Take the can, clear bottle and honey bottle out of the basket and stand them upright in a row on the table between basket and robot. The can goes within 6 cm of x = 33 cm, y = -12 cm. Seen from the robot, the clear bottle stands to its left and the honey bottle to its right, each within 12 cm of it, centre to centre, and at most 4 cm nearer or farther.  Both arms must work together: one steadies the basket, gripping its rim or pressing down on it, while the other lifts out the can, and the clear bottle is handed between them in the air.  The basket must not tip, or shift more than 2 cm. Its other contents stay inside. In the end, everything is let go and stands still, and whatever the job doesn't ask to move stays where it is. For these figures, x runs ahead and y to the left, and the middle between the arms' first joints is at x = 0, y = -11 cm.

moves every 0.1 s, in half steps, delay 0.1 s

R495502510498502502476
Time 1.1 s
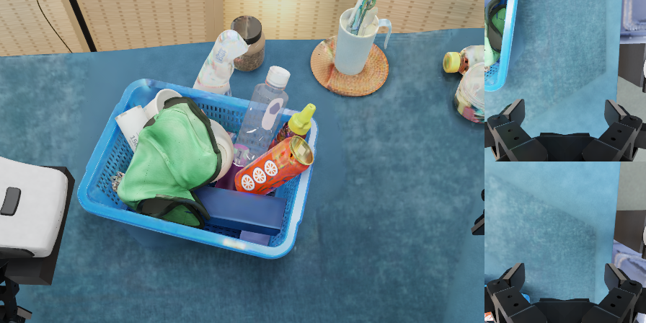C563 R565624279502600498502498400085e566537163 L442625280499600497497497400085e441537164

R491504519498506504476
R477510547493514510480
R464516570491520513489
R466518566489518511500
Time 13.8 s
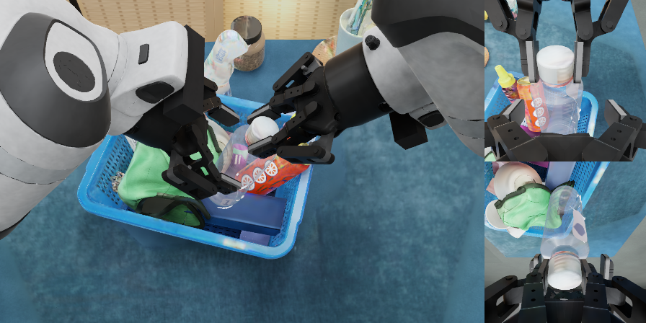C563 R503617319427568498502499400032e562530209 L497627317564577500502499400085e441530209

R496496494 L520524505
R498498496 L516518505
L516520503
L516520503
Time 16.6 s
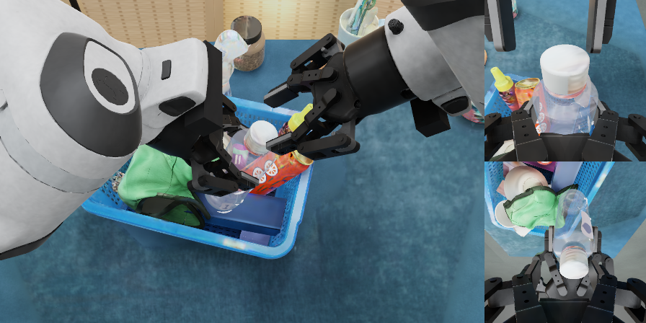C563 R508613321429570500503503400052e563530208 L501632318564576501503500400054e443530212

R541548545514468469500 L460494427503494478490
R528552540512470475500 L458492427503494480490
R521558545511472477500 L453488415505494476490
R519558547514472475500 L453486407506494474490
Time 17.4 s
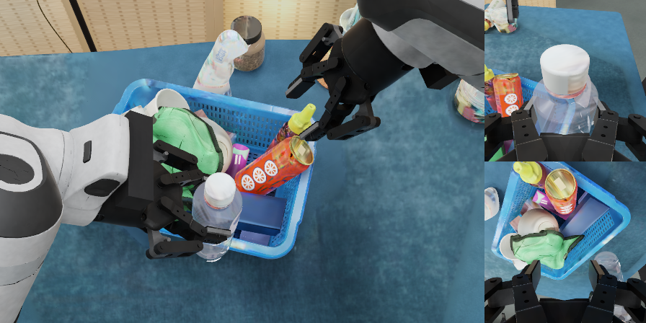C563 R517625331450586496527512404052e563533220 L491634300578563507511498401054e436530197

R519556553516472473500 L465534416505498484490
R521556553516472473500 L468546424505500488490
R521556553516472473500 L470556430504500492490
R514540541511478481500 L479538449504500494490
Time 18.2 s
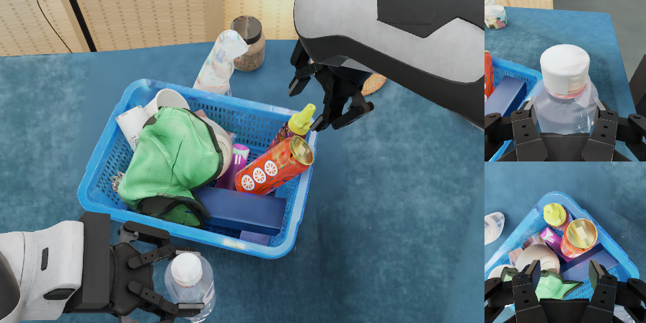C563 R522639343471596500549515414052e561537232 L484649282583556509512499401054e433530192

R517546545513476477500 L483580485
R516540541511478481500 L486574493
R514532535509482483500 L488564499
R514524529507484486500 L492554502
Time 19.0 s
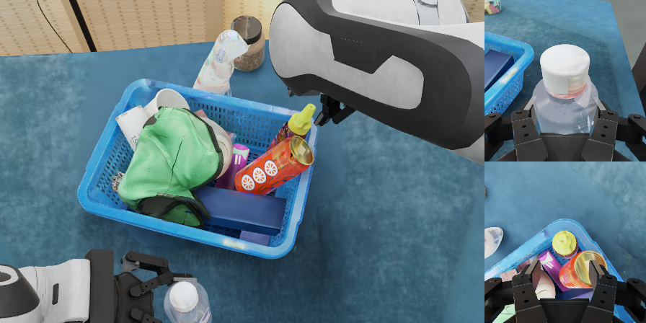C563 R524647350483598505562514423052e559541239 L482664279583556510513499401054e437530208

R511508515504492492500 L498526508
R511508513502492492500 L498524506
R511506513502494494500 L498520506
R511506513502494494500 L500516506
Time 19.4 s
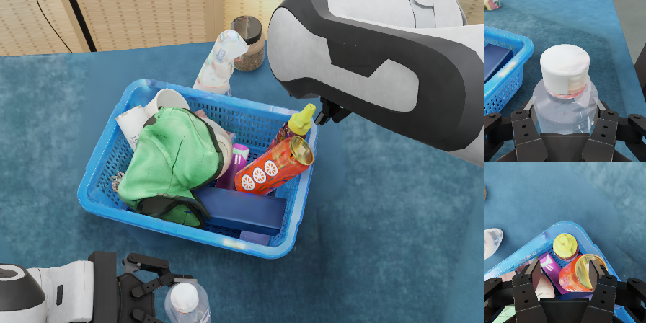C563 R524648350484599505563514424052e559541240 L482667279582556510513499401054e438530212

R511506511502494494500 L500510506
R510506509502494496500 L500508506
R506504506 L500508504
R502502504 L500508502
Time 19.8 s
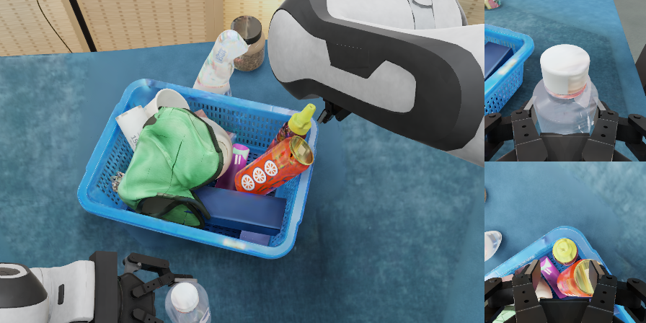C563 R525649352486599506565513425052e559542240 L482668279582556510513499401054e438531213

L500508502
L500506500
L500506500
L500506498
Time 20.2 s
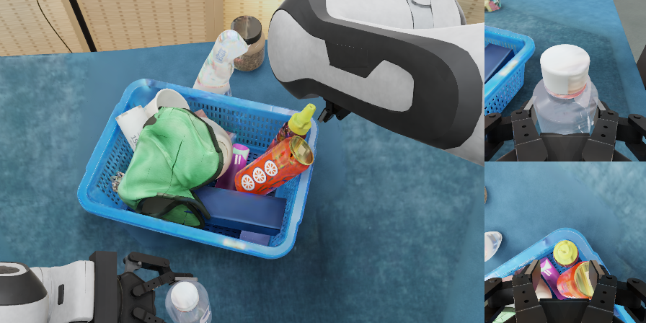C563 R525649352487599506566513426052e558542241 L482668280583555510512500401054e438531214

L498506498
L498506498
R498514500500496498500 L498506498498500500524
R496530500502490496500 L498506498498500502524
R494548502502490496500 L498506498500500502524
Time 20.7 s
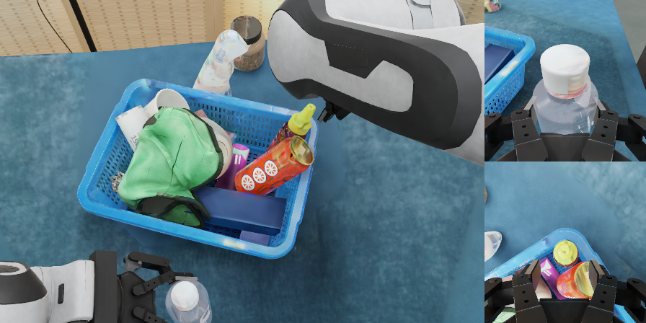C563 R525649352487599506566513426052e558542241 L482668280583555510512500401058e439531214

R492558502502490496500 L500504498500500502517
R494558500502492498500 L500500500500500500508
R496544498 L500496502
R498534496 L500494502
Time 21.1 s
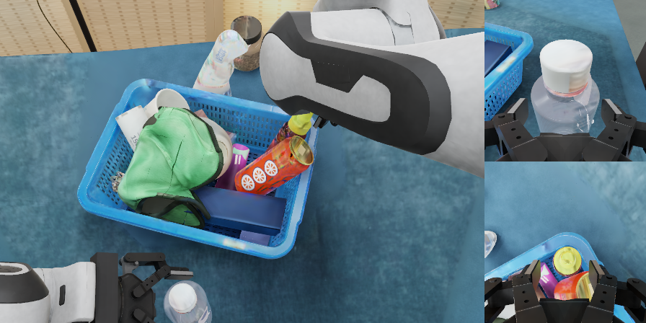C563 R524657353488599507570513430052e557545245 L481669279583556510512500401078e439531216

R498526494 L500496500
R498522492 L500496500
R498522492 L500496498
R498522492 L500496498
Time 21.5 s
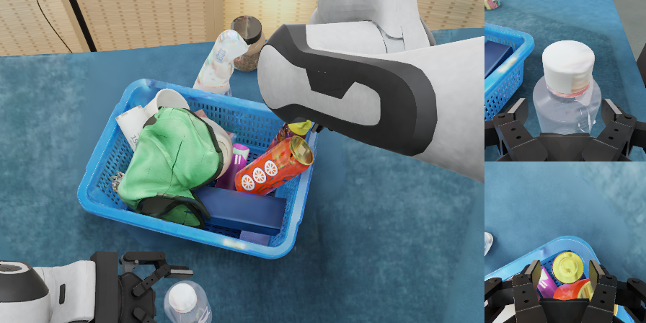C563 R523661354488599507571513430052e557546247 L481669280583556510512500401078e439531216

R498522492 L500496498
R498522492 L500496498
R499516490 L500496498
R501510490 L500496498
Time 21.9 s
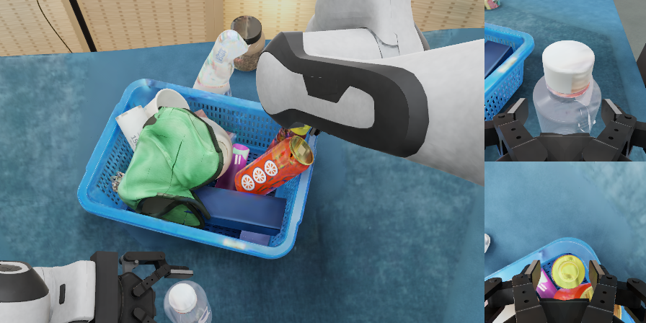C563 R523663354488599507571513431052e557547248 L481669280583556510512500401078e439531216

R501506490 L500496498
R501502490 L500496498
R501502490
R501502490
R501502490
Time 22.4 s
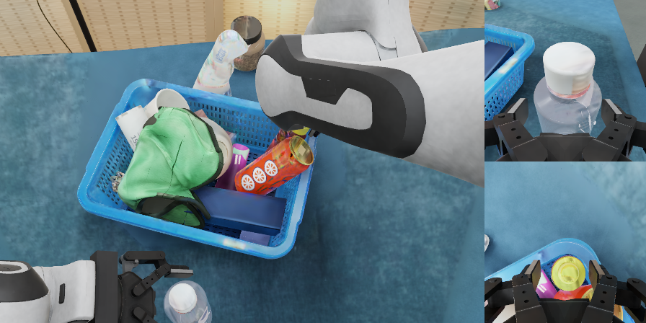C563 R523664354488599507571513431052e557548248 L482669280583556510512500401078e439531216

R501500490
R500498492500500500460
R500494494500500500460
R500492496500500500460
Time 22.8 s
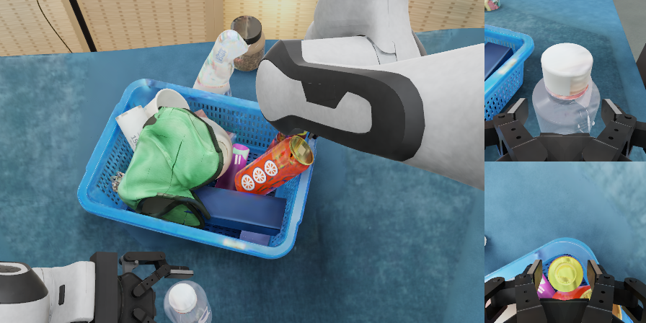C563 R523665353488599507571513431045e557547248 L482669279583555510512500401078e439531215

R500492496500500500460
R500494496500500500460
R500494498500500500461
R500494498
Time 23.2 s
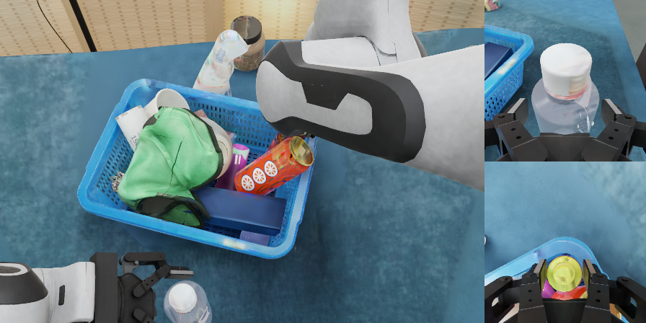C563 R523665353489599507571513431039e557547248 L482669279583555510512500401078e439531215

R500496500
hold
hold
hold
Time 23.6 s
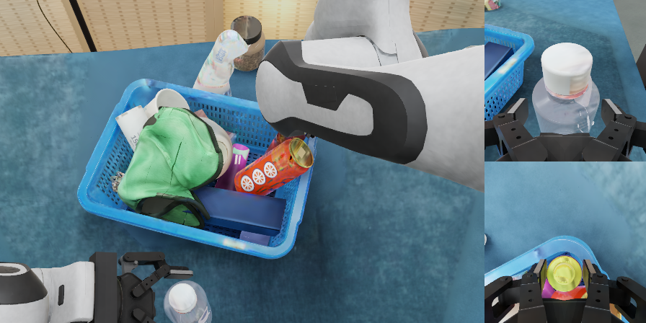C563 R523665353489599507571513431039e557547248 L481669279583555510512500401078e439531215

hold
R500494502 L494496500
R500490504 L486490499
R500476506 L466478496
R501464510 L450464495
R501448514 L430450494
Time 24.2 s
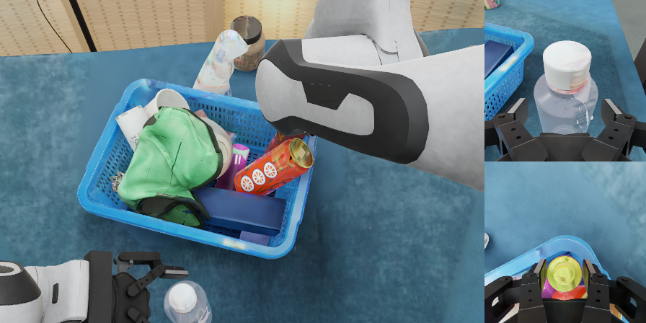C563 R523663353488599508571514431039e557546247 L479668279582557509511499401078e438531213

R501434520 L422438493
R501418524 L420438505502502500466
R500408528 L423444519504506502466
R500428526 L449460521502508502470
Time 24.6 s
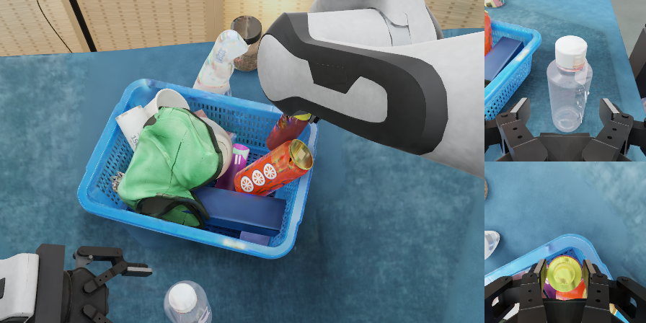C563 R523654355488599508571514431039e557544244 L466661279581558509511500401069e434530204

R501428522 L455474541502512506480
R499430520496504500490 L455486555499516510489
R499428518 L452494567497520514500
R500430506496508498490 L445502577497522516500
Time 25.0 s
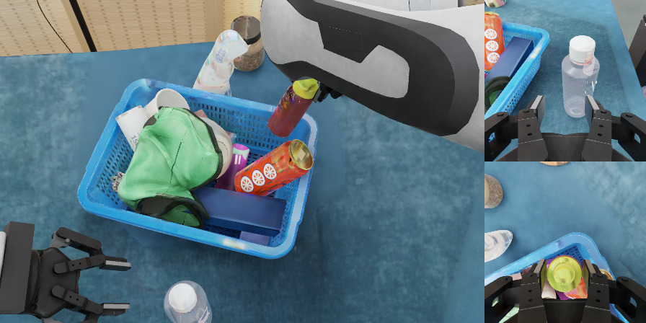C563 R524642357488599508571514431039e558542241 L458656284578562507506503400044e433530202

R500436494496512496490 L443512583495524516500
R501444482496514494490 L443518587495524516500
R499460486496512496490 L460520566493520512500
R500474470496518494490 L460522568493520512500
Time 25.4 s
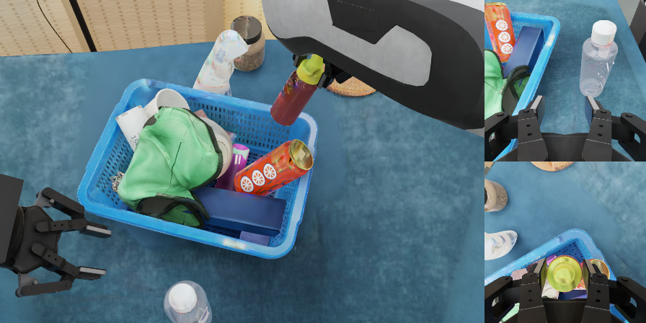C563 R524633355490599508568512428039e558540238 L450654295572569501497505400044e433531210

R501486454496522492490 L458522570493522514500
R502494436497528490490 L451520579493524516500
R501496444496522492490 L464518566493520512500
R504496430497526490490 L466520566493520512500
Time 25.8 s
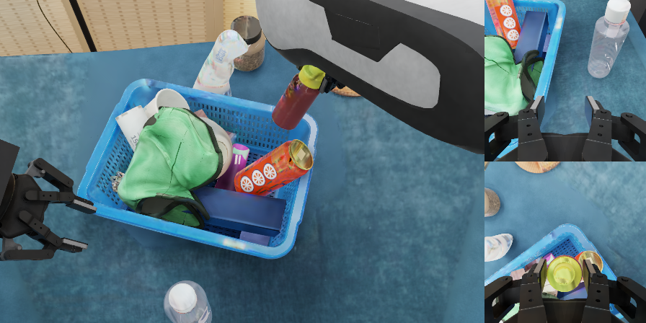C563 R524630350495600507561509422039e558538233 L443654304566575496488504401044e434532219

R509496420499532486490 L464522568493520514500
R509498420499532486490 L466520564493520514500
R509498410499534486490 L473518554493518510500
R510496404499536486490 L481520545494514508500
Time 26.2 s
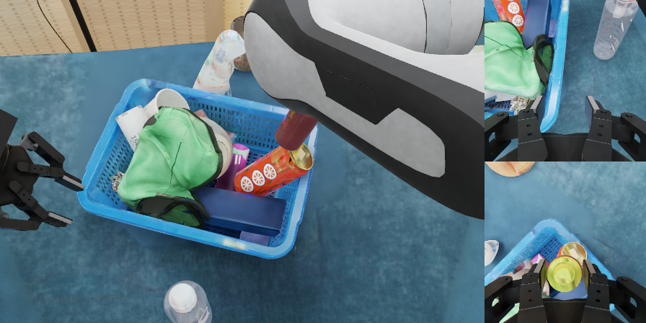C563 R525630340502600507550505414039e558535226 L437654313560580491481503402044e435535227

R511496413499534488490 L488520533494512504500
R509496408499536486490 L495520522494510502500
R510494404499538486490 L501518514494508500500
R507496414499534488490 L504516508494506500500
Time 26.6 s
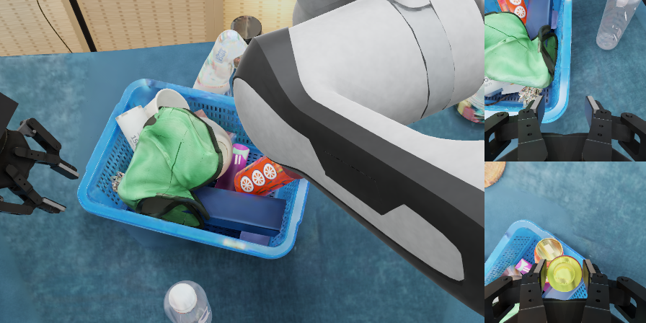C563 R526630327510599505535501406039e559532217 L434655317557581489478502402044e436536232

R507494412499534486490 L506516506494506500500
R507494408499538486490 L506514504494506498500
R507494418499534486490 L506514504496506498500
R507494414499534486490 L504514506496506500500
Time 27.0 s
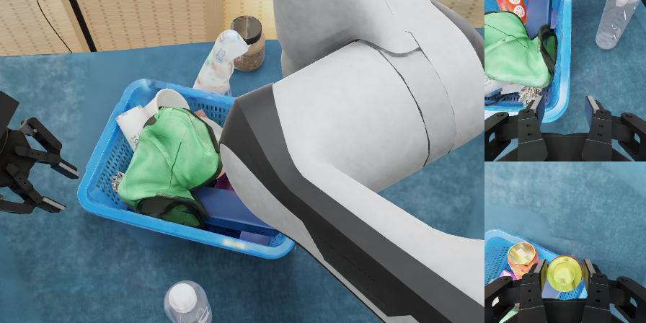C563 R527630314518598501518498402037e560530208 L434655317557581488477501403044e436537233

R507494410499536486464 L502512506
R507494420501534488466 L500508504
R507504418501536486466
R500500500500500500466 L500500500500500500500
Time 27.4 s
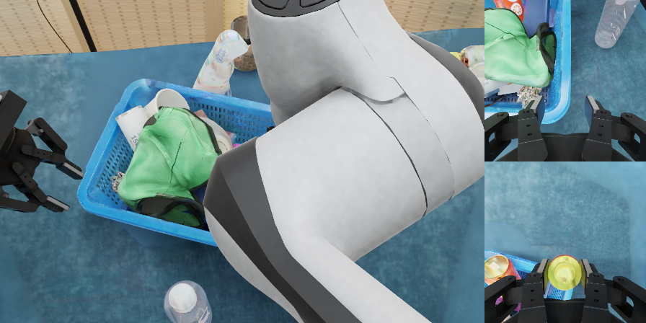C563 R528631302524597497501496400033e561530201 L435657318557581485475499403044e436538236

R500500500500500500490 L500500500
R499498514
R499498512
R497498512
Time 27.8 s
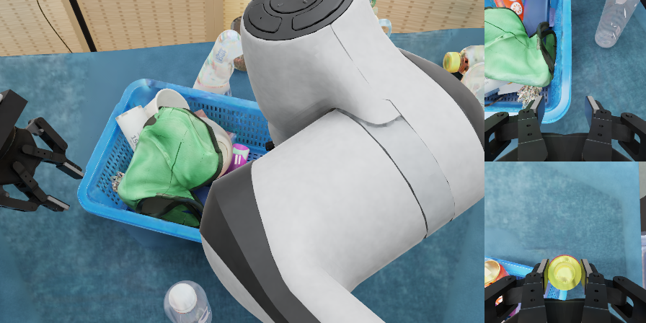C563 R529631299526597496499496400033e561530199 L435657319556581485475499403044e436538236

R498500506500504500490
R498500500500508500490
R497512486500520496490
R498522472498530494490
R499540458497540490490
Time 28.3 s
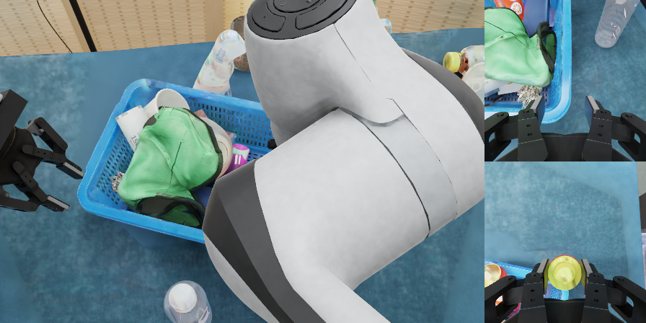C563 R529631298526597496493497400033e561530199 L435657319556581485475499403044e436538236

R495554448497546488490
R493566445495550486490
R493570444495552486490
R493572445495554488490
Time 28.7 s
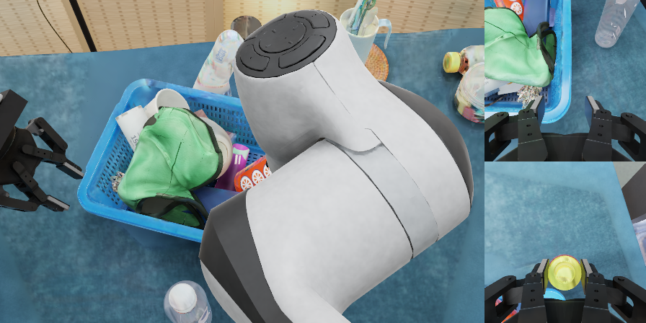C563 R530639292530595489471498404033e560530200 L435657319556581485475499403044e436538236

R493572447495556488490
R491578453495550490490
R488586459496546492490
R486566473496532496490
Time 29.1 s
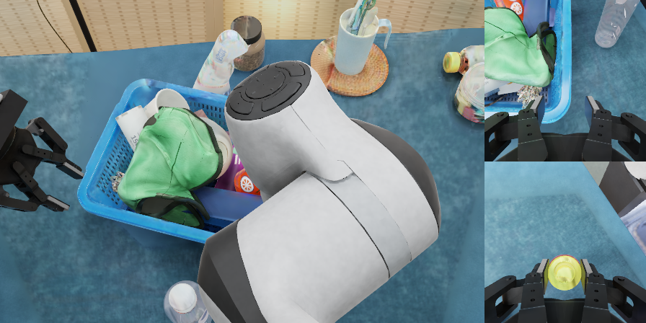C563 R531649284533592480448500415033e559530205 L435657319556581485475499403044e436538236

R485566483498522500490
R485562491498514502490
R486562495498512502490
R488554497498510502490
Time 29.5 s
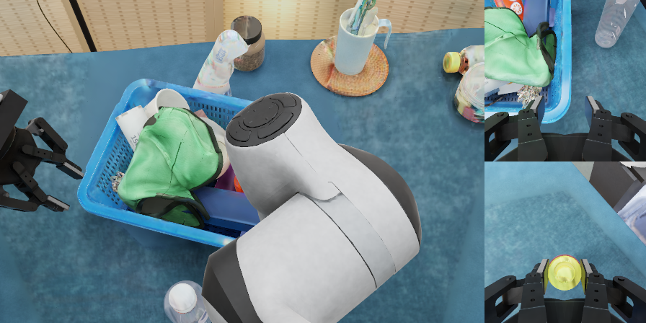C563 R531658281533591476440501420033e557531210 L435658318556581485475499403044e436538236

R490548499498508502490
R490542501
R492536504
R492532504
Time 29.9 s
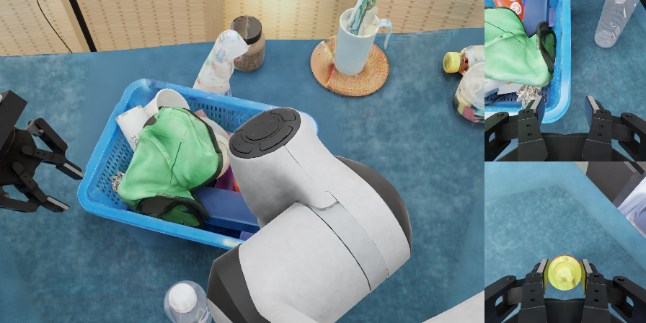C563 R530665280532591474438500422033e556532215 L435658318557581485475499403044e436538236

R494530504
R494524504
R496524504
R496524504
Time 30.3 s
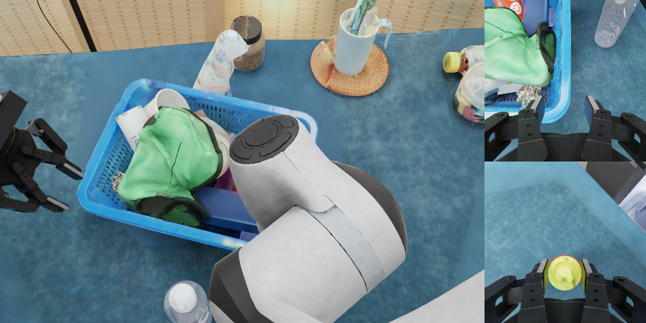C563 R530667280532591474437500422033e556532217 L435658318557581485475499403044e436538236

R496522504
R496518502
R496514502
R496512504
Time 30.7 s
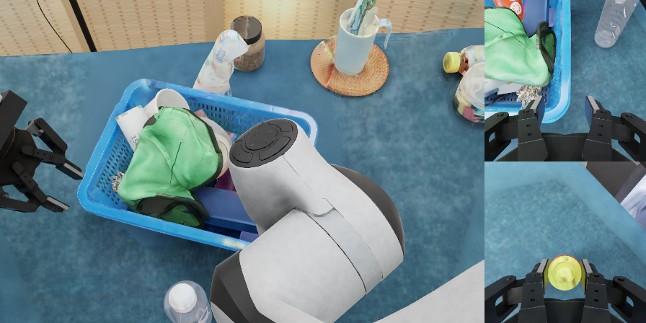C563 R530669280532591474437500422033e555533218 L435658318557581485475499403044e436538236

R496510504
R496510504
R496508502
R496506502
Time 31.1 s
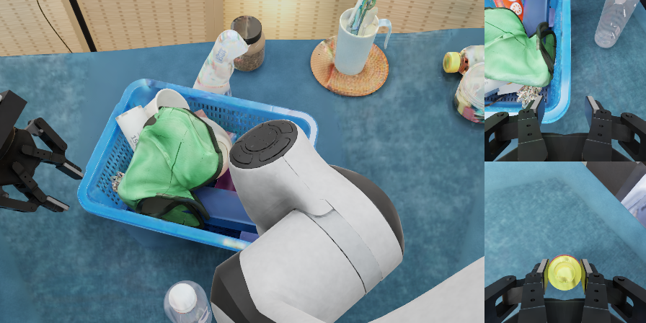C563 R530670281531591474437500422033e555533219 L435657318557581485475499403044e436538236

R498504502
hold
hold
R498500502500500500526 L506510500
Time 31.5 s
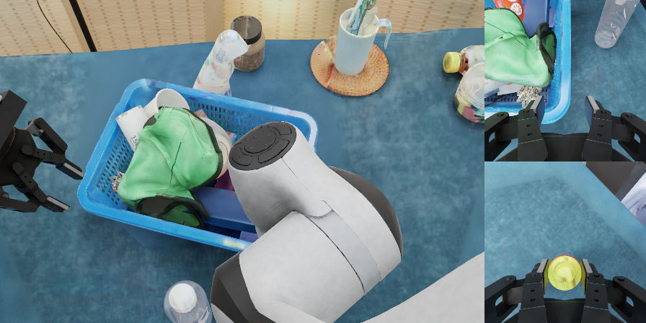C563 R530671281531591474437500423033e555533219 L435657318557581485475499403044e436538236

R498500502500500500526 L512520499
R498500502500500500526 L526538498500502500500
R500500502500500500518 L536552494
R500488502500500500510 L542562495
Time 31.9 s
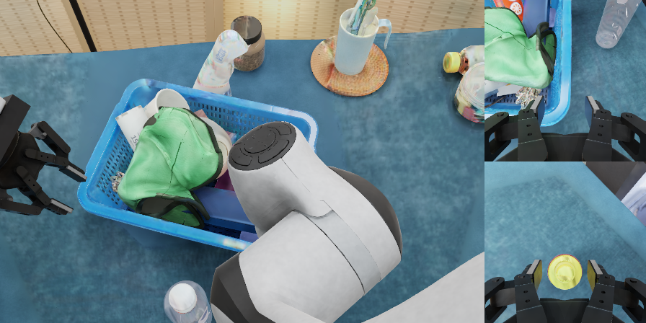C563 R530670281531591474437500423058e555533219 L437660317557581486476500403044e437538236

R500476502 L540566494
R500446502 L532558498
R502418498 L524550501
R502416494 L516536505
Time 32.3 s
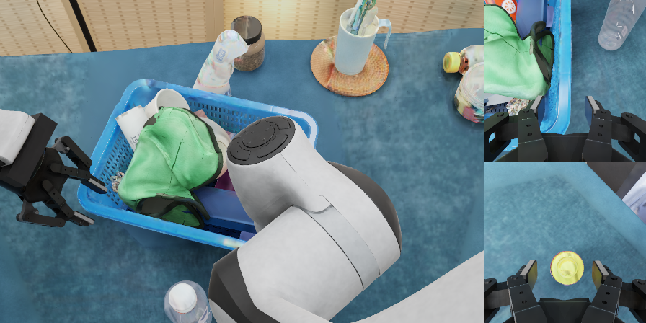C563 R529668282532591475436501423059e555533218 L442666316557581485475500403044e438539238

R500408502500494508525 L510528507
R497406510497492516525 L508524506
R500428504497492516522 L506520506
R500446526497488524513 L506518506
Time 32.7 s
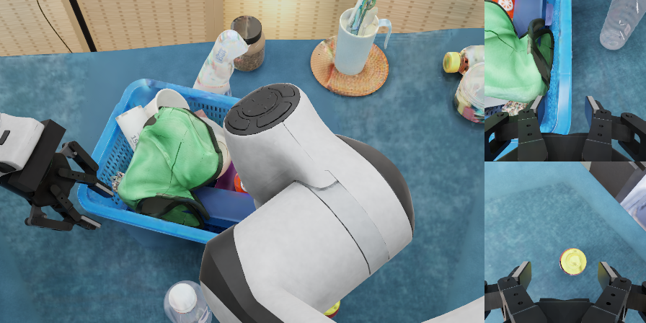C563 R529657285531593478438502422076e557531212 L443669315557581485475500403044e439540239

R499466544498484532505 L504516506
R498482566497480542500 L504516506
R497492582499476546500 L504514506
R496496566500480538500 L502510508
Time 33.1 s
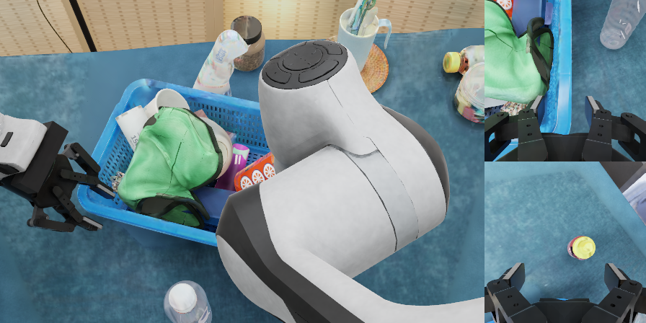C563 R529652293519596481444495417085e559531210 L444670315557581485475500403044e439540240

R492502570500480538500 L500504508
R483506575499478542500 L498500508
R482506561500482536500 L498498506
R486506571500480538500 L500496502
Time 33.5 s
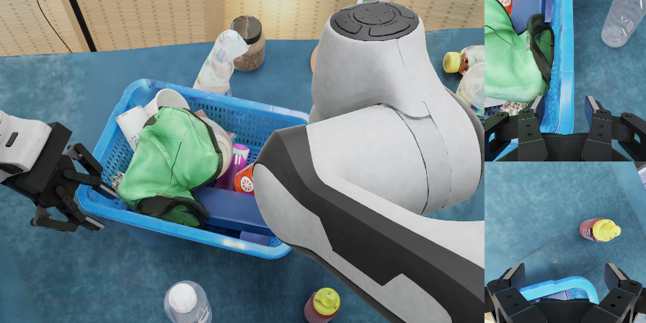C563 R529652304503599483454487412085e560532215 L444671316556581485475499403044e439541241

R487504579502478540500
R486502567502480534500
R487502577504480538500
R485502583503478542500
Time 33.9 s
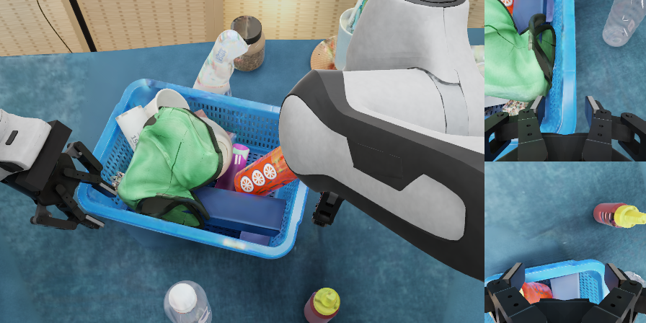C563 R529653314489598484464481409085e560533222 L444671317556581485475499403044e439541241

R484502571504480536500
R487502575504480536500
R486502573504480534500
R484498569502480534500
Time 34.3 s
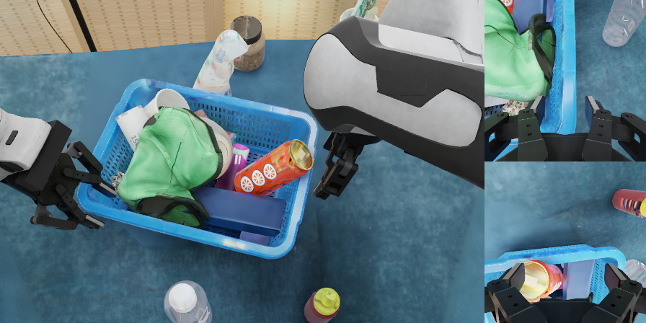C563 R528654325474595486475479406085e562536230 L444671317556581485475499403044e439541241

R485496547500484526500
R486494541501484524500
R484492535501484524500
R482488533501486524500
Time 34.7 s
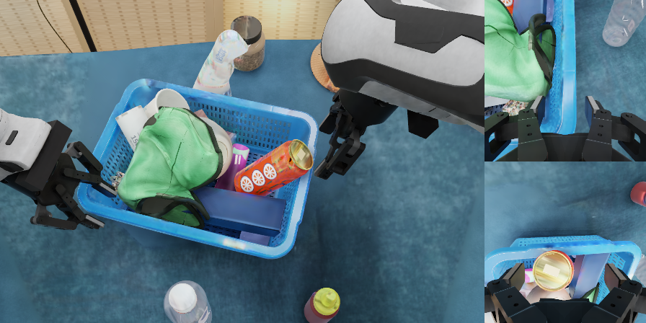C563 R528655333465592485483478404085e563540238 L444671317556581485475499403044e439541241

R484488531501488522500
R484488527501488520500
R485488521499490518500
R483488519499490518500
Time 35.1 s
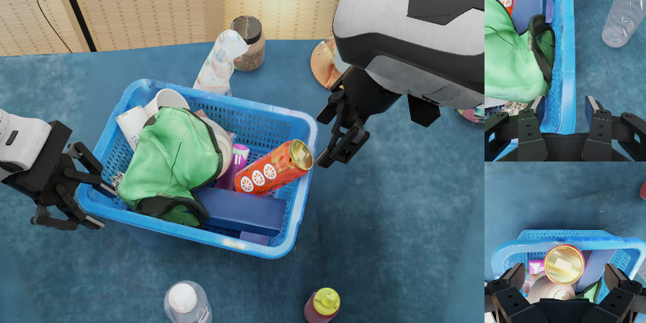C563 R528655338459590484488478403085e564542242 L444671316557581484474499403044e439541241

R483488517501490518500
R483488519501490518500
R483488513501490514500
R484486507499492512500
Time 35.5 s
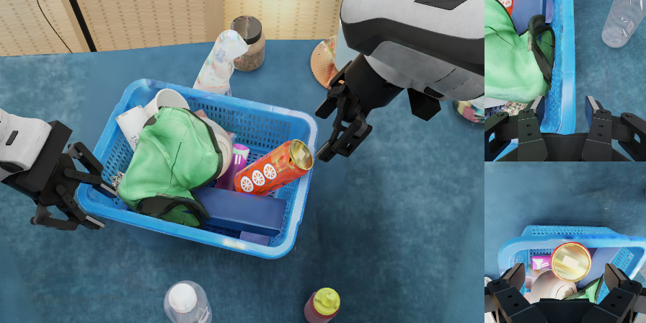C563 R528655341456588484491477403085e565544245 L444671316557581484474499403044e439541241

R482486503499494510500
R482484499499494510500
R482484499501494510500
R482484497501494510500
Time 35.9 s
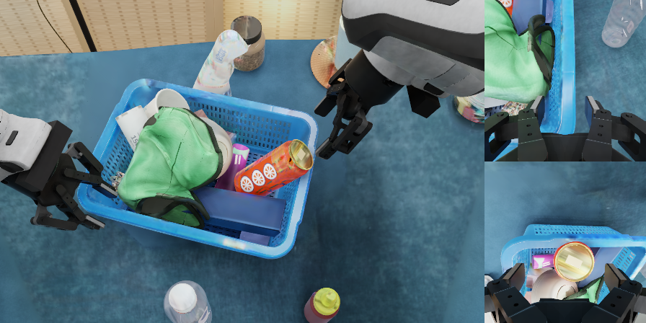C563 R528655341455588483492477403085e565545246 L444671316557581484474499403044e439541241

R486488499500496508500
R492492498
R498496500
hold
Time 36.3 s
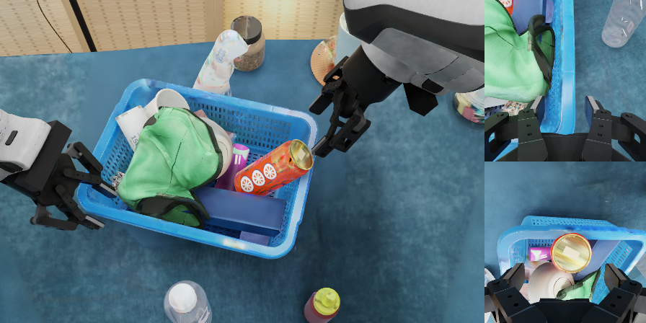C563 R526653341452586482495477403085e565545246 L444671316557581484475499403044e439541241

hold
hold
hold
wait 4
R500502494504504502500 L500500500502500500460
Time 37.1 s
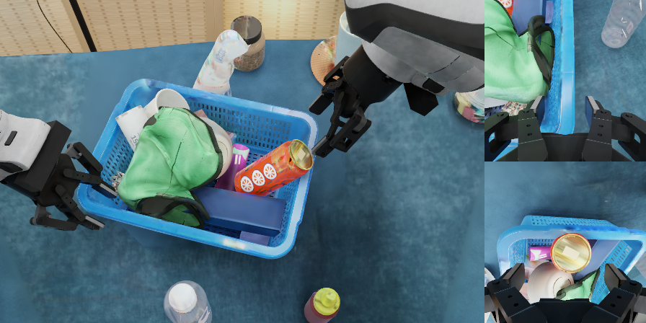C563 R526654341452586482495477403085e565545246 L444671316557581485475499403044e439541241

R499504488506508506500 L500500500502500500460
R495518480508512508500 L500500500502500500460
R494530472510514509500 L498502502502500500469
R486542467508512504500 L498502502502502500479
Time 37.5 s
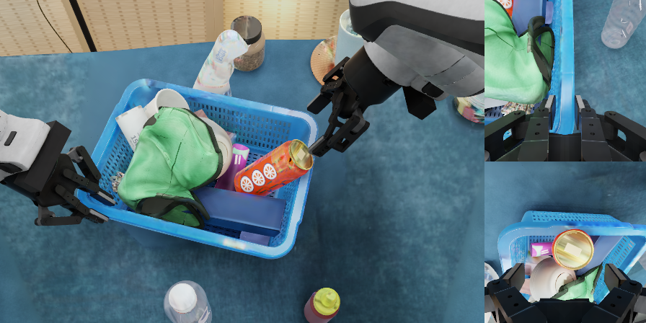C563 R525654341447584485493478403085e565545246 L444671316557581485475499403020e439541241

R478548467506508500500 L498502502502502500481
R482532473506504496500 L498502502502502500481
R481532479504502496500 L498502502502502500481
R483530485504502496500
